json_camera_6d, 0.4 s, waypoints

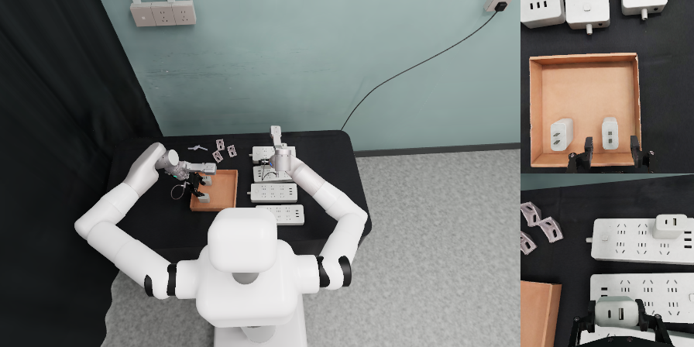R 34 -50 1397, -20 -2 98, 98 0 20, 48. L -254 64 1346, 38 45 81, -2 88 -48, 47. Camera 1317, -1 -51 -86
{"right": {"position": [0.034, -0.050, 1.397], "rotation": [0.005, -1.000, -0.020, 0.979, 0.001, 0.202], "gripper": 0.048}, "left": {"position": [-0.254, 0.064, 1.346], "rotation": [0.924, -0.165, -0.344, -0.022, 0.877, -0.480], "gripper": 0.047}}

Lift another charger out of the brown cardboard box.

{"right": {"position": [0.036, -0.055, 1.422], "rotation": [-0.059, -0.998, -0.014, 0.996, -0.060, 0.068], "gripper": 0.003}, "left": {"position": [-0.268, 0.068, 1.356], "rotation": [0.969, -0.103, -0.226, -0.025, 0.865, -0.502], "gripper": 0.048}}
